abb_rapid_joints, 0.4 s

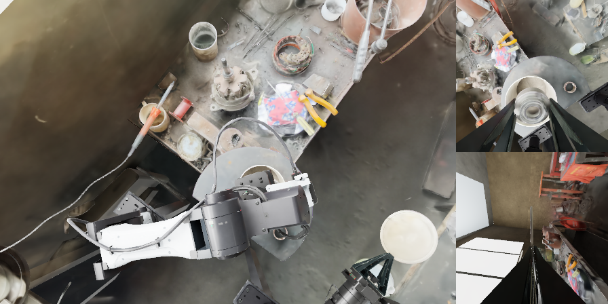R joints -7 40 25 20 0 85, 309 -270 315, 99 -13 8, 7 -9 -99, 3. L joints -40 99 127 -93 -7 -3, 280 16 342, 39 -18 -90, -57 -82 -8, 49. Camera 240 96 982, 8 6 -99, 59 -81 0
T_ROB_R: MoveAbsJ [-7.4,40.3,24.5,20.4,-0.2,85.2], vmax, fine, tool0;
T_ROB_R: g_MoveTo 3.1;
T_ROB_L: MoveAbsJ [-40.4,99.3,126.9,-92.8,-6.6,-2.9], vmax, fine, tool0;
T_ROB_L: g_MoveTo 48.9;

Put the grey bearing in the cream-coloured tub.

T_ROB_R: g_MoveTo 0.0;
T_ROB_L: MoveAbsJ [-39.1,102.9,119.6,-93.0,-5.7,-1.8], vmax, fine, tool0;
T_ROB_L: g_MoveTo 32.6;
